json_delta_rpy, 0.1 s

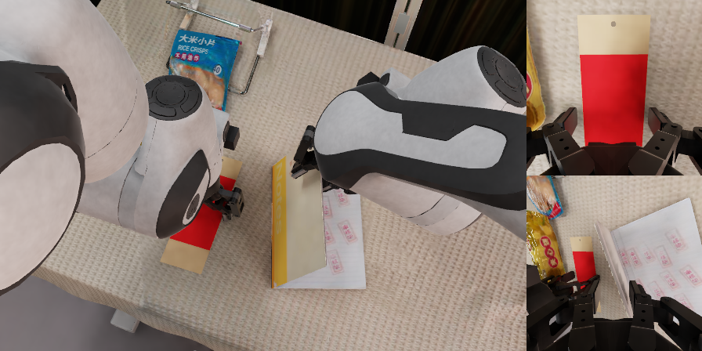R 423 69 131, -9 47 -88, -1 -88 -47, 34. L 359 229 10, 0 0 -100, 7 -100 0, 79. Camera 94 15 837, 39 16 -91, 37 -93 0

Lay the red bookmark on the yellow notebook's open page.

{"left": {"position": {"x": 0.1, "y": 0.5, "z": 0.5}, "rotation": {"roll": 0.0, "pitch": -0.2, "yaw": 0.1}, "grip": 0.60}}
